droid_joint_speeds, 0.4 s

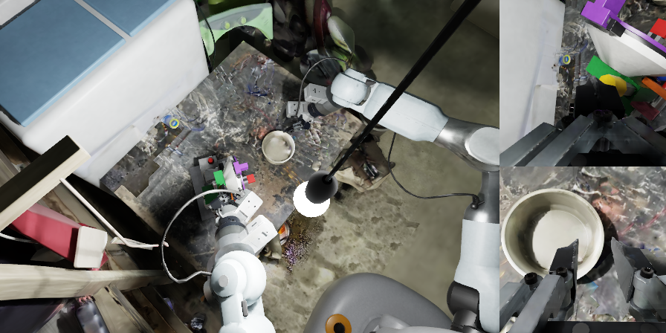R joints 65 31 -108 63 70 -35 -48, 638 -460 114, 44 25 -86, 56 -83 5, 27. L joints 107 75 -90 -76 -69 20 30, 654 -127 330, 54 -54 -64, -75 4 -66, 0. Camera 483 17 1099, 17 -28 -94, -85 -53 0

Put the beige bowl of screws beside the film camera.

[-0.04, 0.04, -0.10, -0.07, 0.11, 0.09, 0.02, 0.70, 0.00, 0.00, 0.00, 0.00, 0.00, 0.00, 0.00, 1.00]
